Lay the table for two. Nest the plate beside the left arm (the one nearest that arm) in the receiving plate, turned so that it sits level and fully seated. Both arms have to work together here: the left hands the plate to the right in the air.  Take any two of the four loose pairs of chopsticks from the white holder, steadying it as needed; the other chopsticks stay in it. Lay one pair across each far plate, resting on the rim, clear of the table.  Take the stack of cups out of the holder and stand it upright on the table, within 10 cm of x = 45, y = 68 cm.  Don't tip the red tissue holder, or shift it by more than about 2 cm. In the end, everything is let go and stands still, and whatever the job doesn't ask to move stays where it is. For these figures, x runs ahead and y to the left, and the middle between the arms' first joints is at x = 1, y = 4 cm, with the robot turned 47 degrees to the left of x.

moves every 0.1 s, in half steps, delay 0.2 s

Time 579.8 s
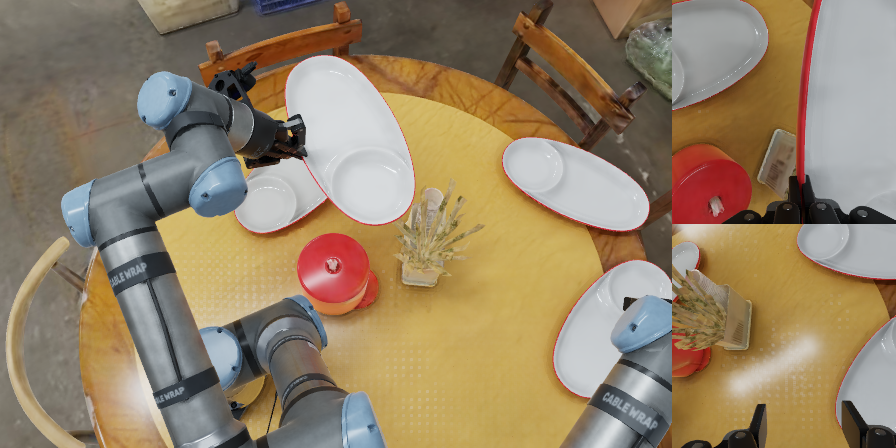C569 R622729304467588533594533507053 L497735370552583520577444530005

R522506502498438544487 L702492380502494499496
R518504501498448538488 L696498370502492499496
R513502501500464526495 L684504357501492497496
R509502501500478515500 L676510347501492497496
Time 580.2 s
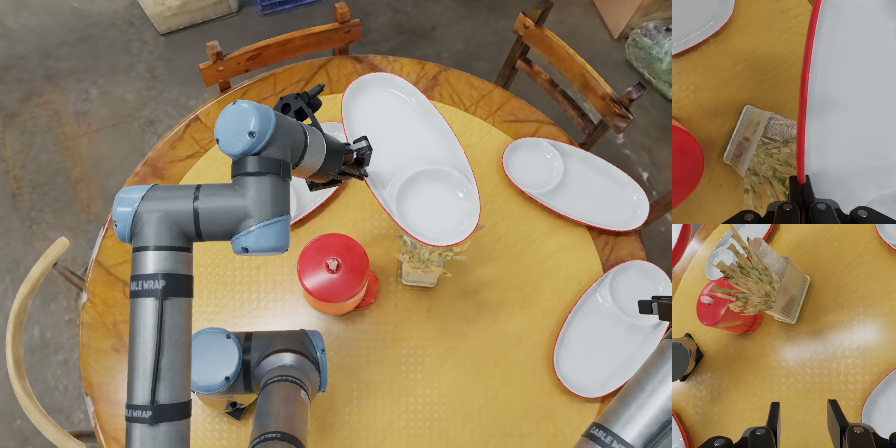C569 R625730305442579519580551532034 L522734357551583521577444532005

R505500502499488509500 L665518337501492497496
R503500501500494504500 L658524329501492497496
L646532321501492497496
L637538316501492497496
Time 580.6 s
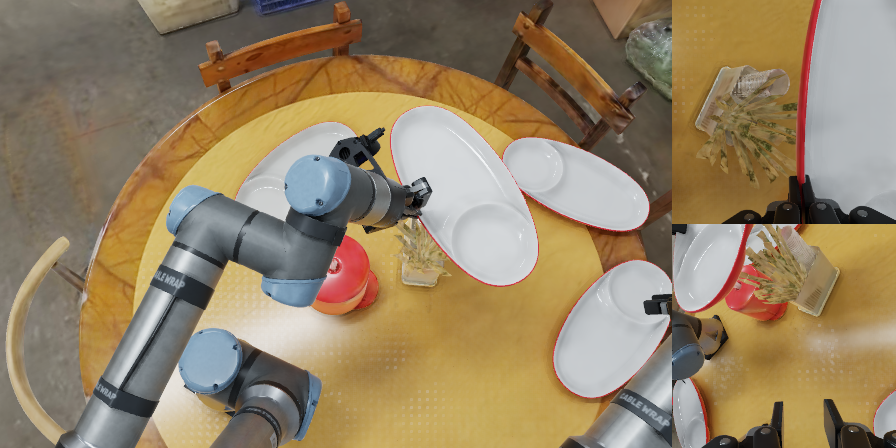C569 R626731305435575513573556539031 L545736337550583523576444535005

L626546309501492497496
L617550304501492497496
L605554305501492497496
L596556309501492497496
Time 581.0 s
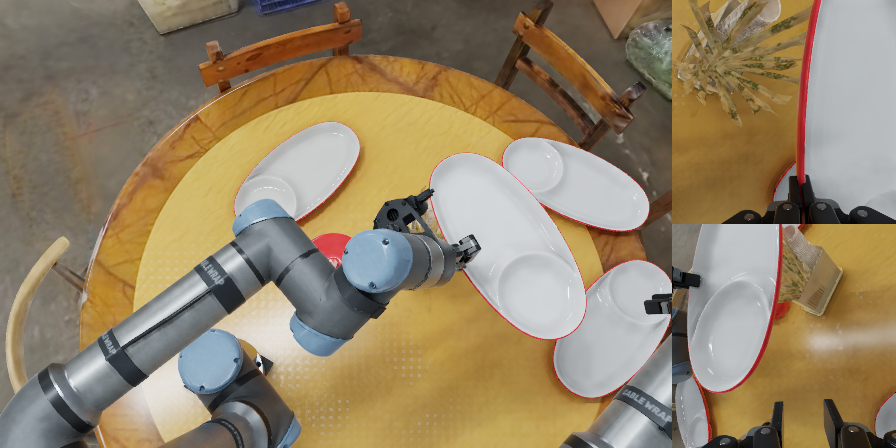C569 R626731305434575512572557540031 L561742314550583525574444537005

L581550332499494498496
L568542354
L547526397
L530514434
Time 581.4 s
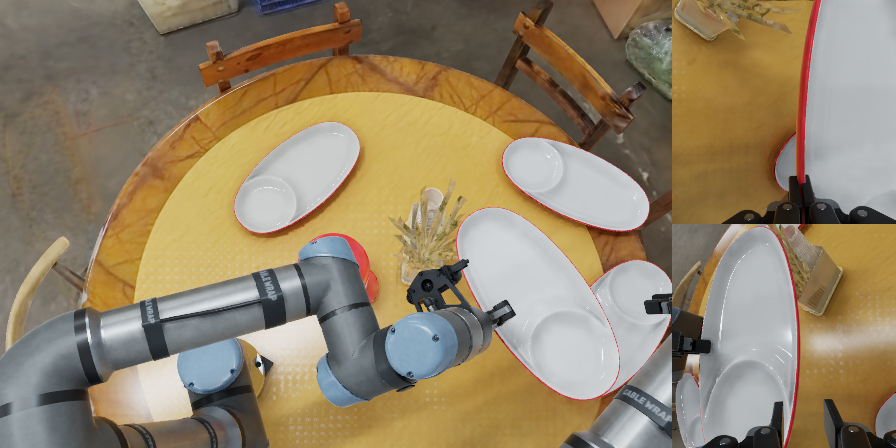C569 R626731305434575512572557540031 L570748295549583526573444539005

L518504465
L510500483
L506496493
L501496502
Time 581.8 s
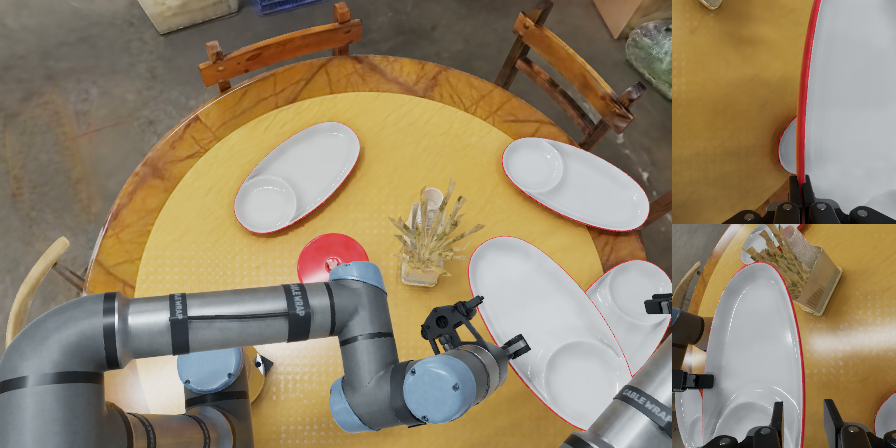C569 R626731305435575512572557539031 L574751287549583526573444539005

L498496505
L497496508
L497498508
L497498508
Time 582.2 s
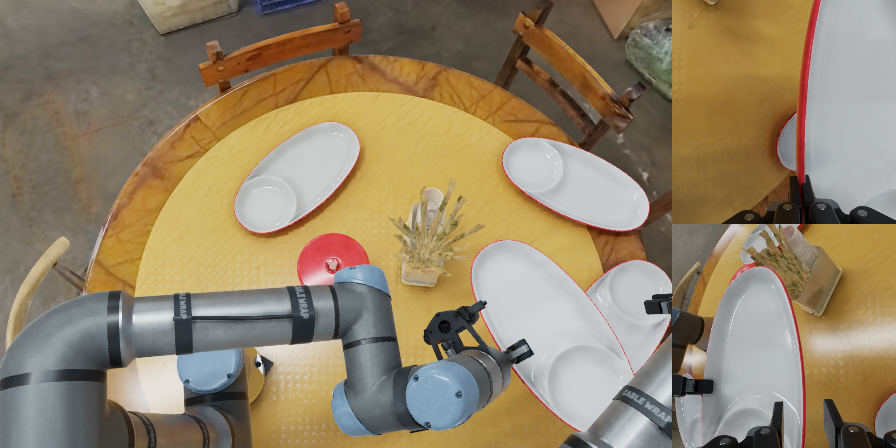C569 R626731305435575512572557539031 L575750286550583527573444539005

L498500505
hold
hold
L499504498
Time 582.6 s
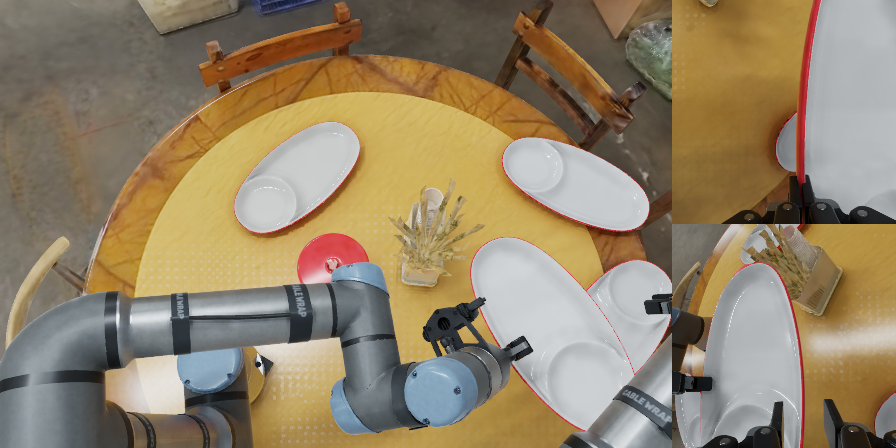C569 R626731305435575512572557539031 L574750288550582527572443539005

L499504498
L501502497
hold
hold
hold
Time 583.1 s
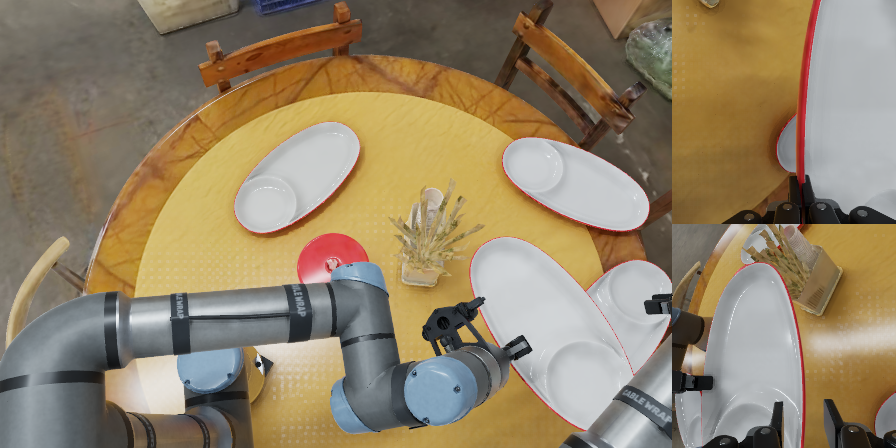C569 R626731305435575512572557540031 L574750287550583527573444539005

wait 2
R486520503
R473538507
R453562512
R439578516
R435586515501498502500
R433588516
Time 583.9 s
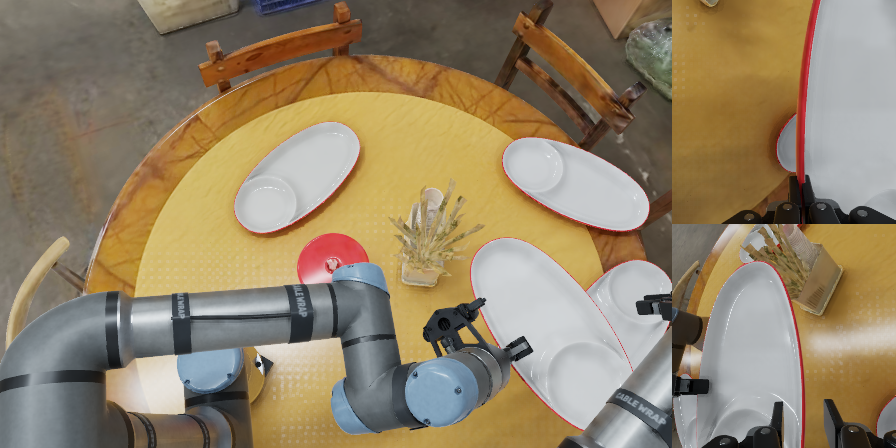C569 R623736306435575512572557540031 L574750287550583527573444539005

R441576513
R451562511
R458548508
R466540507
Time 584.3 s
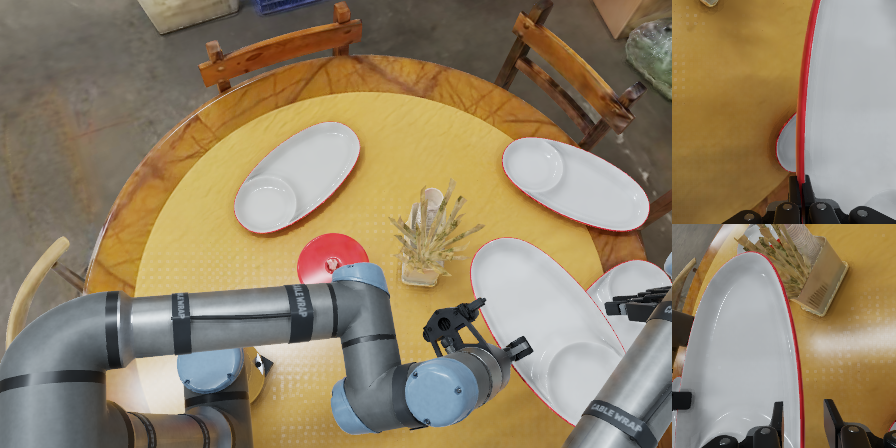C569 R615746307434574512571557540031 L574750287550583527573444539005

R476526505
R484516502
R492510501498500501470
R494504500498500501470
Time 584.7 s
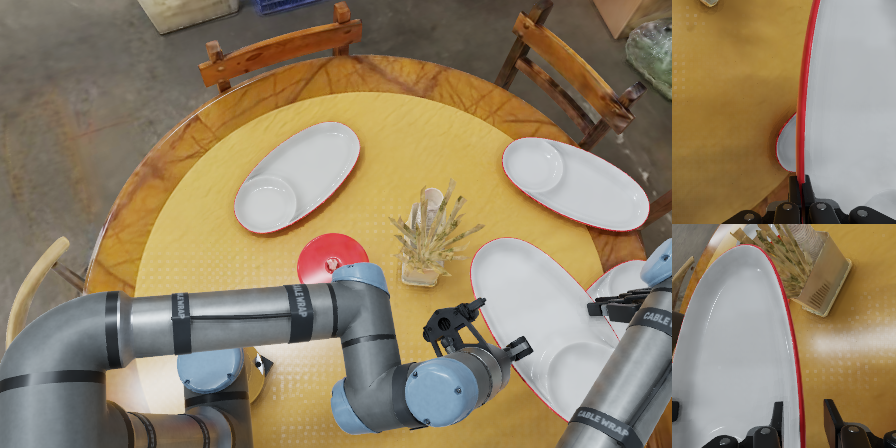C569 R612750308434574512571557540031 L574750287550583527573444539005

R498502501500500500470
hold
R498502501500500500484
hold
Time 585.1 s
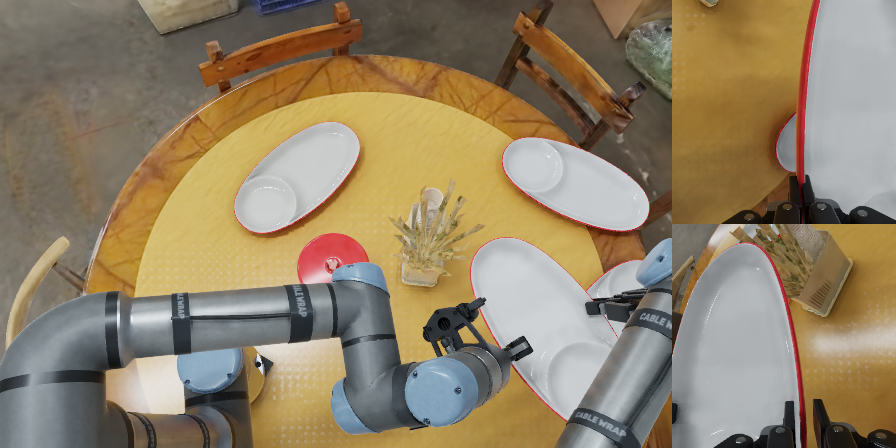C569 R611750308434574511571558540005 L574750287550583527573444539005

hold
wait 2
L498502501500498500526
L498500501500498500526
L500500500502498499526
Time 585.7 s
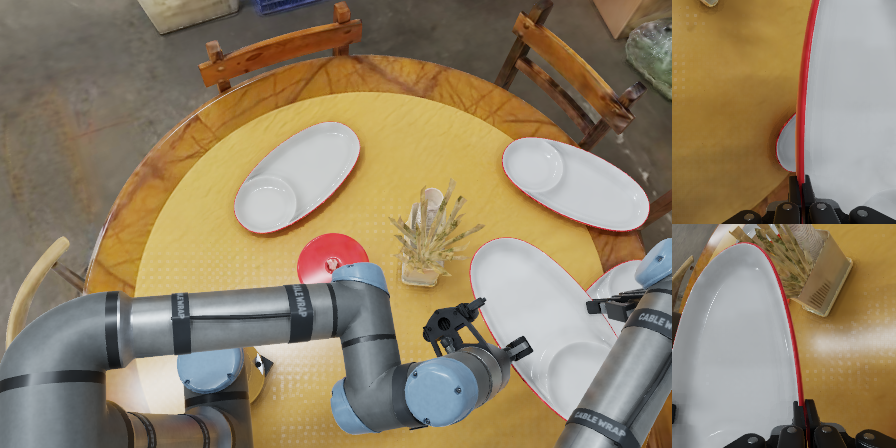C569 R611751308434574511571557540005 L574750287550583527573444539005

L500500500502498499526
L485476489500500500516
L468452480
L441426498494492507500
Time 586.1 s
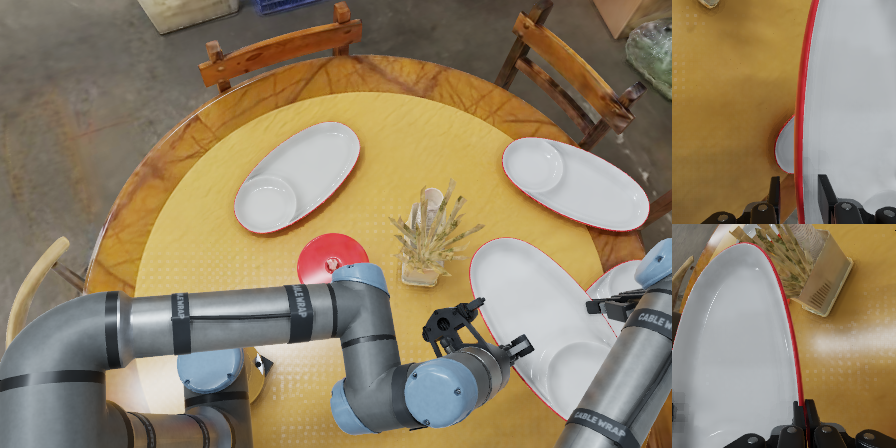C569 R611751308434574511571558540005 L574749287550582527572443540031

L419406518487484512500
R515508516500486500496 L402418567475470523500
R528518532500470500496 L390432613464456534500
R551534557500446500496 L383450648455446539500
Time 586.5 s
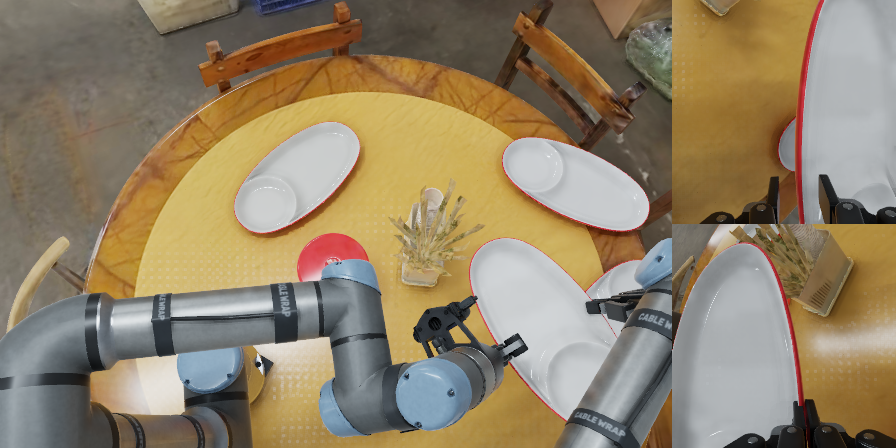C569 R611751308434574511571558540005 L567741288546585527572447544031

R568548578500426500496 L380460669451440544500
R583560594500410500496 L378466678448436547500
R591568603500398500496 L377468683446434548500
R594580600500392500496 L379472687444432548500
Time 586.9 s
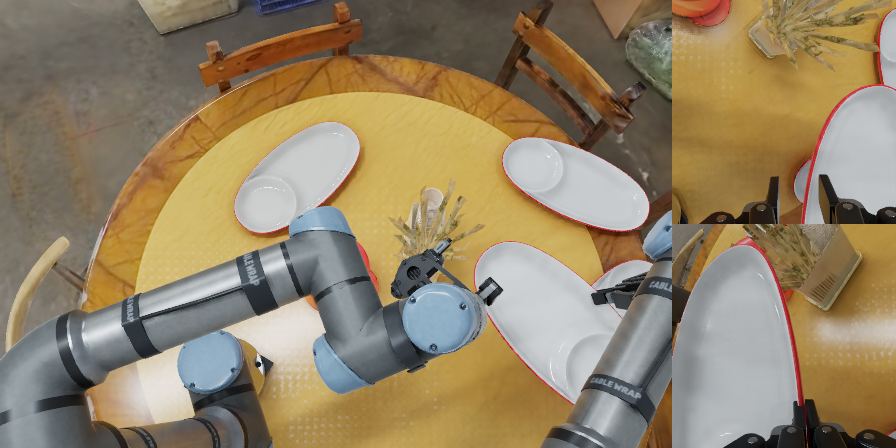C569 R617754315433574495560557556005 L554735306525595519567469568031

R596590593500388500496 L380474688442430549500
R592602579500386500496 L385480686438426551500
R591612565500386500496 L391486684437424553500
R586624547498384501496 L400496676434422555500
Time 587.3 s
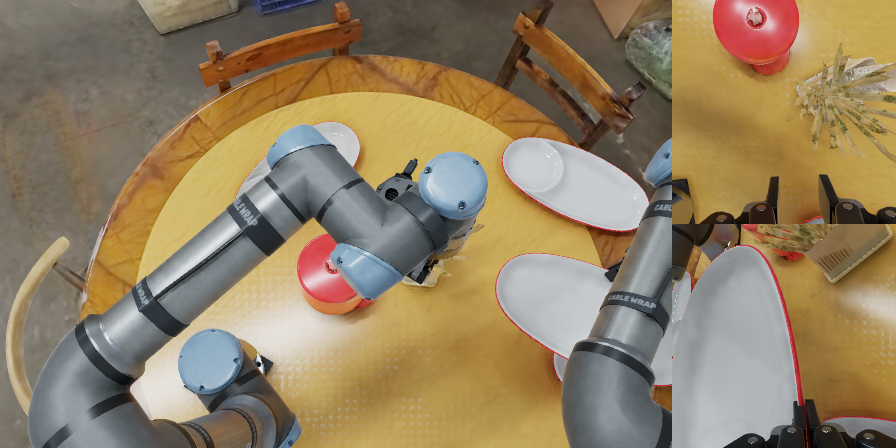C569 R629764327442575467530557577005 L539732329501600500547500588031

R582634532498384501496 L410504668434420555500
R576648513496384501496 L424516655431420554500
R572658497496386500496 L437524644431420554500
R565666478496388500496 L451536630431420554500
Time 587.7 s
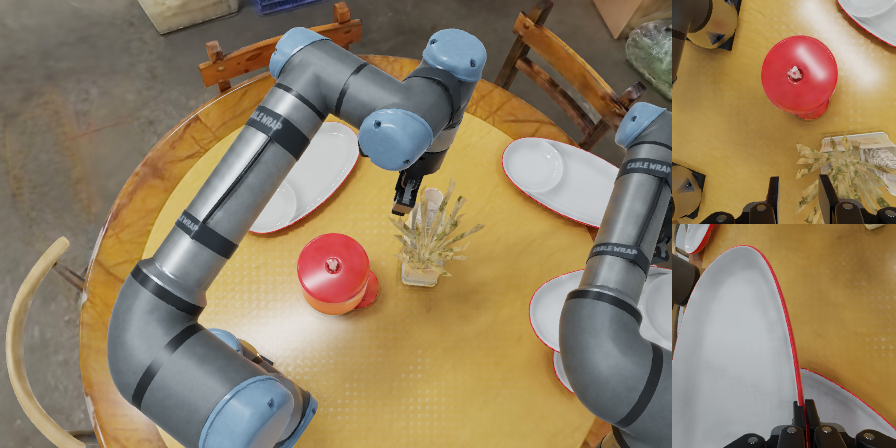C569 R639779332464575444491557582005 L528732350484594470513532594031

R559670464496392500496 L463544618431420554500
R549656456496406500496 L477554604430420552500
R540636454497420499496 L489560595430420552500
R526594464497444499496 L496568588430420552500
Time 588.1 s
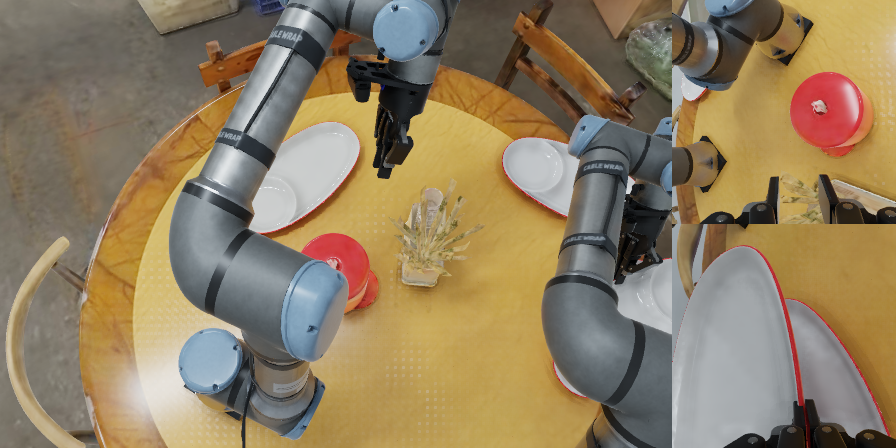C569 R646799330493574433456558568005 L522737366480576439473556579031

R516560476499464498496 L500572582428420552500
R509532486499480498496 L505580571428420551500
R504516494500490500496 L508588562428420551500
R503508497 L513608538428420551500
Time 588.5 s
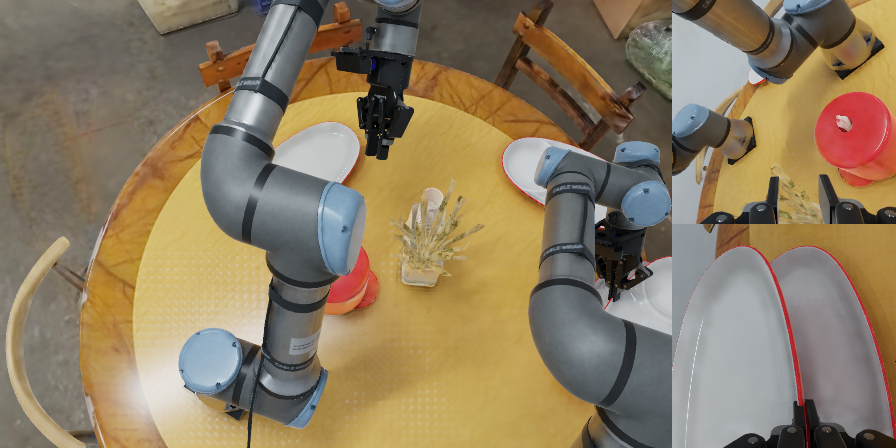C569 R649810325509573433442559556005 L522745376491551415439565545031

R502504499 L519624514428420552500
L526636472433426548500
L533640437440432544500
L537612414455450533500
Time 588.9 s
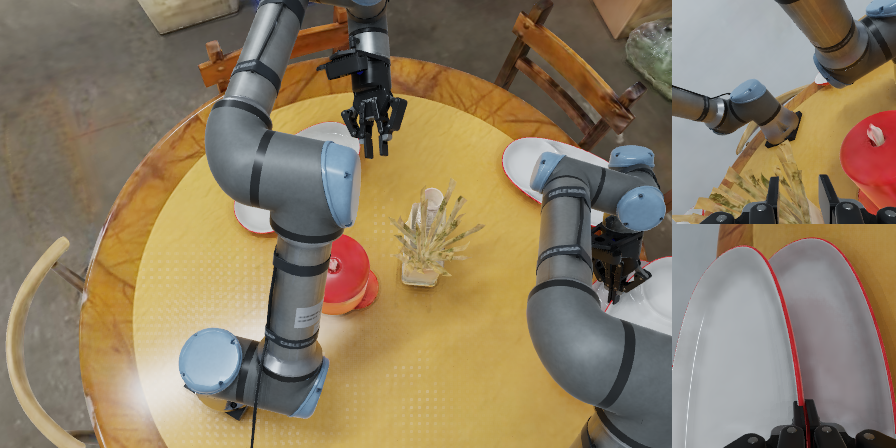C569 R650811325510573433441559555005 L524758379513524404417556503031

L540582400470466521500
L530546419483480511500
L521524444491490506500
L513512467495494504500
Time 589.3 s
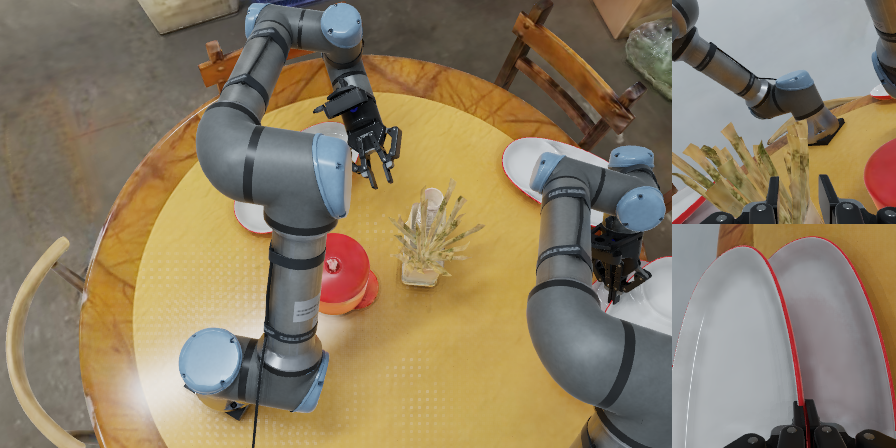C569 R650811325510573433440559555005 L528772369530510405413543477031

L507504484
L503502492
hold
hold
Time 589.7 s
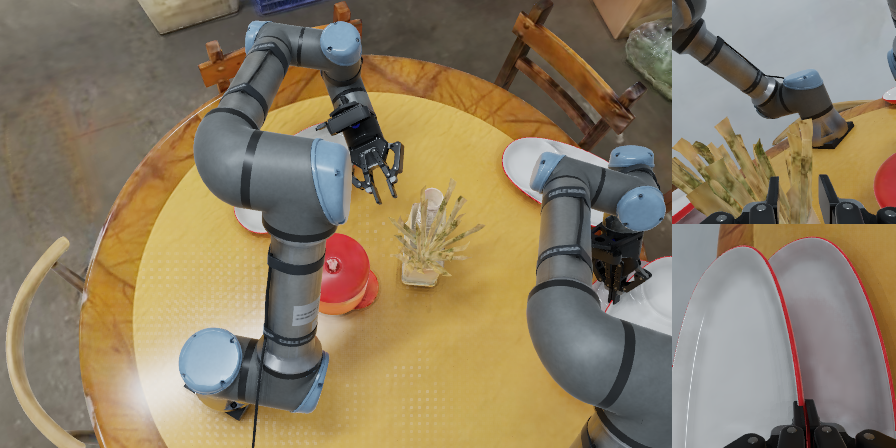C569 R650811325510573433441559555005 L529773365532509406413541474031

hold
hold
hold
hold
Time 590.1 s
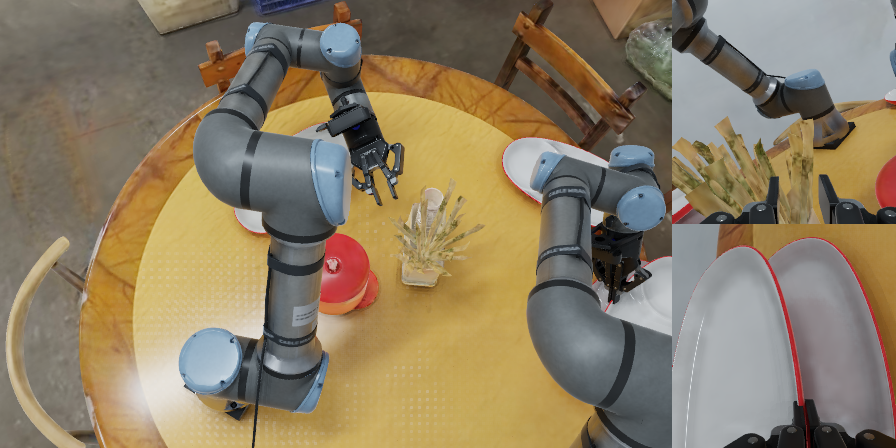C569 R650811325510573433441559555005 L530773365533509406413541473031

R478500509503502501496
R455500518504504505496
R435504526507506508496
R423508529509506511496
R434518524511506511496
R447526517509504511496
R464530512507502508496
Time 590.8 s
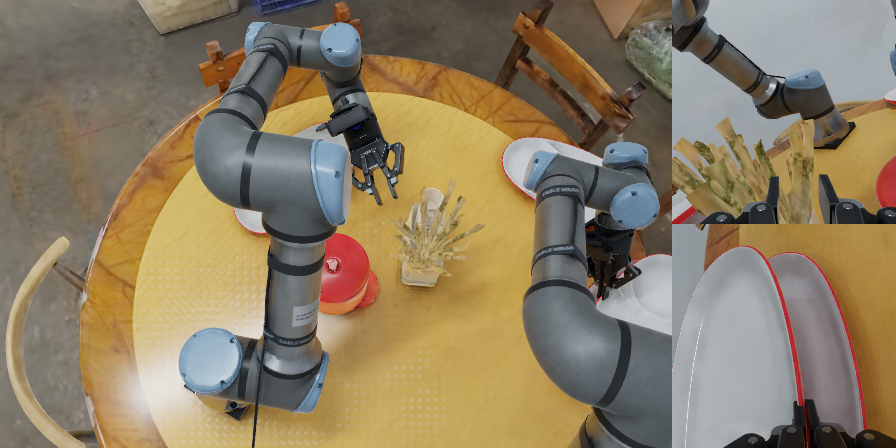C569 R642812328506576435440555558005 L530773365533509406413541474031

R479532506505500507496
R486524503
R493518503
R496512500501500502514
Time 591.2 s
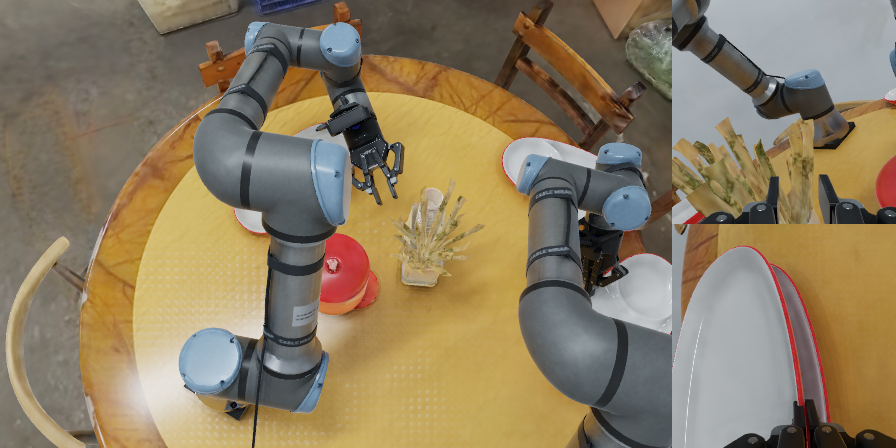C569 R638815330503578437439551561005 L530773365533509406413541474031

R497508499500500500510
R497504499500500500510
R499504498500500500510
hold
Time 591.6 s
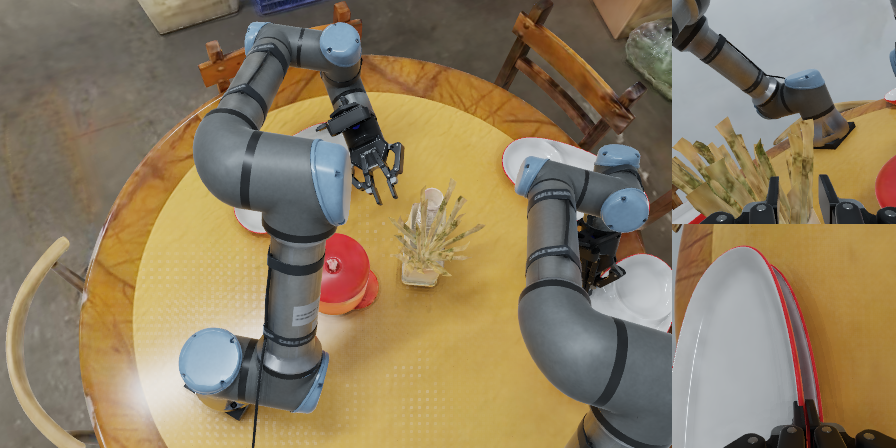C569 R638816330502578437439550561015 L530773365533509406413541473031

hold
hold
hold
hold
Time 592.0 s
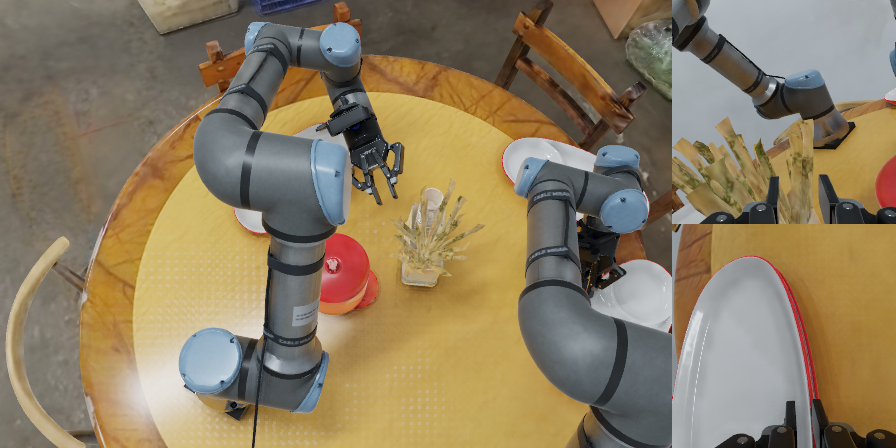C569 R638816330502578438439550561015 L530773365533509406413541473031

R499488509
R500478515
R499460529
R499446539
R498424559
R496406577
R496402581
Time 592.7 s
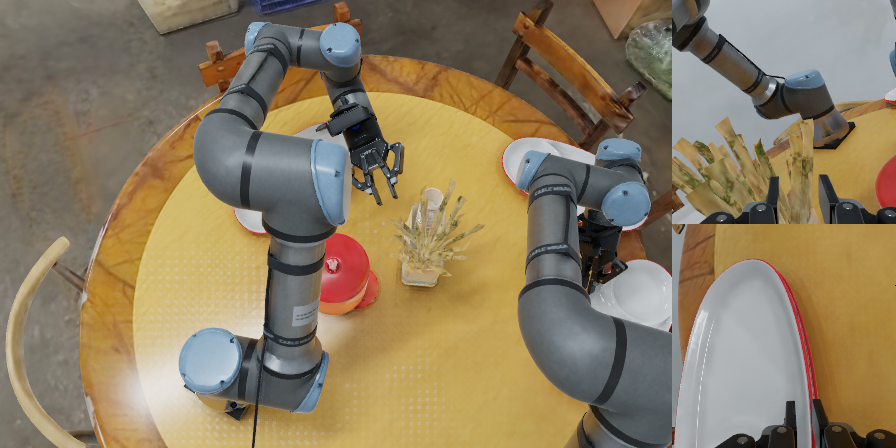C569 R638812333502578437439550561015 L530773365533509406413541473031

R496402581
R498428559
R499452539
R500472522
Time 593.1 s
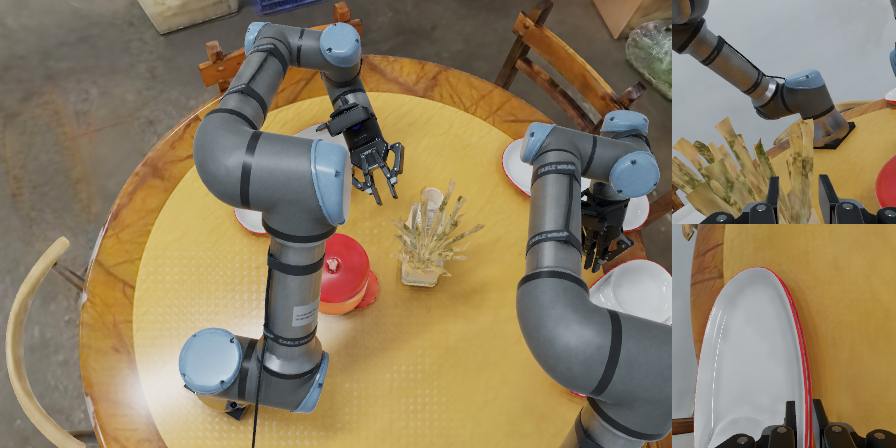C569 R637800343502578437439550561015 L530773365533509406413541473031

R500486511
R500492504
R499496503
hold
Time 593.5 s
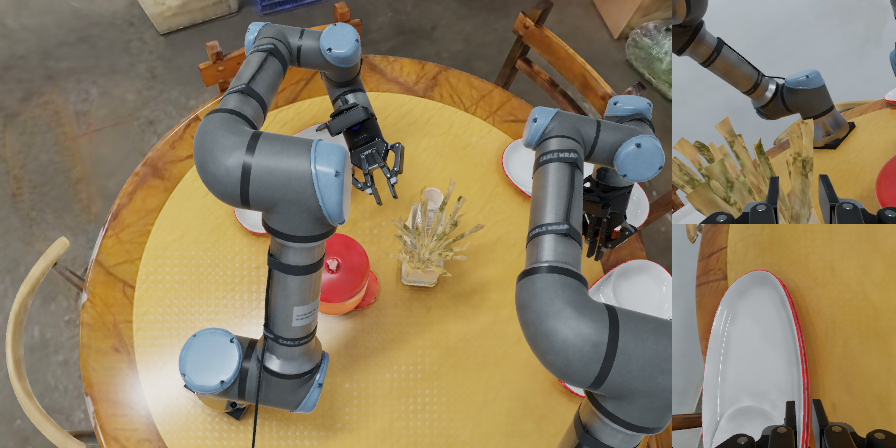C569 R637797345502578437439550561015 L530773365533509406413541473031

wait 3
L509500475502502499500
L518502449
L524504436
L526504429499504498500
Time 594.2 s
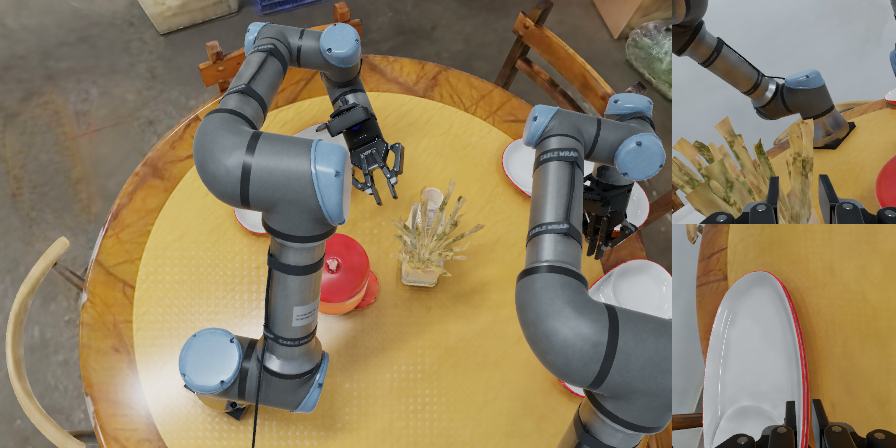C569 R637797345502578437439550561015 L530773364532509406413541474031

L522504437
L521504444
L514502460
L509502475
